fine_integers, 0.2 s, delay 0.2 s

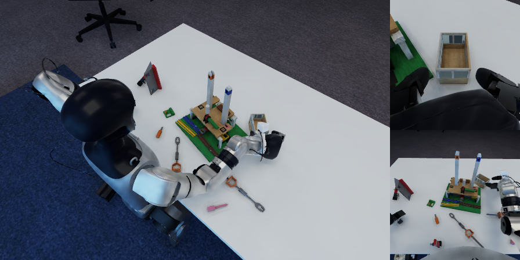R 444 -203 61, 63 59 -51, 68 -73 0, 65, tips -16 44 131, -18 119 128, -49 43 59. L 200 300 46, 45 16 -88, 54 -83 13, 17, tips 6 69 125, 7 94 131, 46 40 57. Camera -106 -358 794, 43 39 -81, 67 -74 0
44421,-20344,6131,-22785,-9027,-13026,6455,-1629,4375,13077,-1831,11929,12832,-4906,4303,5941,20016,30027,4603,-28898,-9020,-7709,1715,598,6925,12504,726,9364,13121,4572,4002,5740

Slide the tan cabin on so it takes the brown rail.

45279,-19334,5301,-22812,-9021,-13024,7291,-1647,4259,13070,-1842,11975,12831,-4906,4303,5939,20008,30026,4597,-28875,-9042,-7711,2324,584,6981,12489,722,9351,13117,4571,4002,5738
